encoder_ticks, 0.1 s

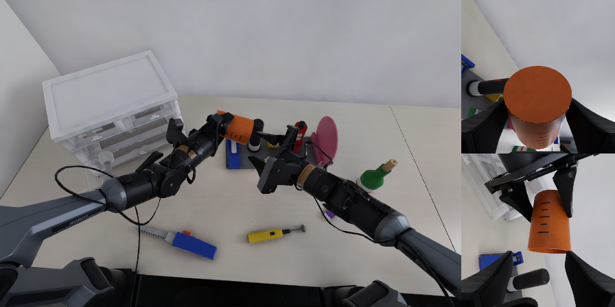R joints 22 75 -38 -47 -23 -15, 310 -51 252, 66 69 -29, 59 -23 78, 59. L joints -43 86 -45 -22 -23 -59, 365 36 257, 83 -50 -25, 9 -32 94, 64. Camera 3 -2 709, 53 3 -85, 7 -100 1
2295,2899,1620,1514,1782,1882,59,1554,3024,1540,1802,1781,1381,64

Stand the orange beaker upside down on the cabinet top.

2356,2839,1671,1632,1907,1780,58,1613,2996,1504,1802,1882,1501,23
